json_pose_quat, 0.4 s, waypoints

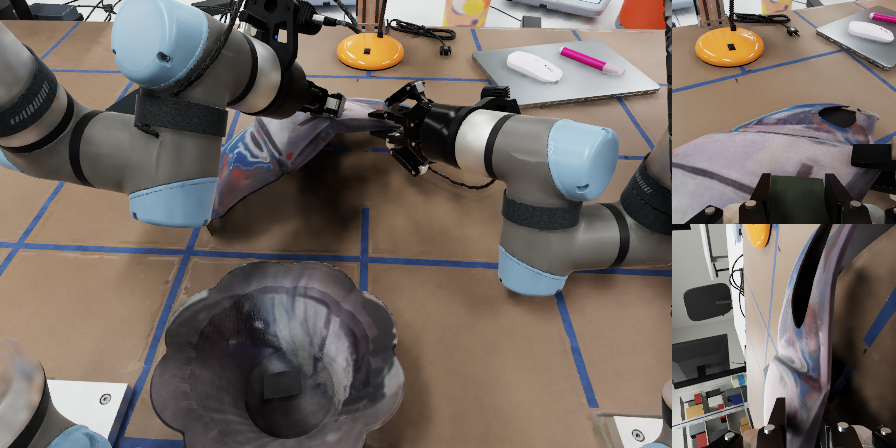R 507 -14 87, 67 66 -34, -33 -15 -93, 22. L 500 63 119, 68 -40 -61, -46 -88 6, 38. Camera -68 11 481, 68 5 -73, 6 -100 -1
{"right": {"position": [0.507, -0.014, 0.087], "rotation": [0.540, -0.735, 0.364, -0.189], "gripper": 0.022}, "left": {"position": [0.500, 0.063, 0.119], "rotation": [0.133, 0.874, -0.201, 0.421], "gripper": 0.038}}

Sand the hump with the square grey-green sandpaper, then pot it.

{"right": {"position": [0.506, -0.015, 0.085], "rotation": [0.538, -0.736, 0.366, -0.187], "gripper": 0.000}, "left": {"position": [0.512, 0.074, 0.119], "rotation": [0.147, 0.881, -0.191, 0.407], "gripper": 0.000}}
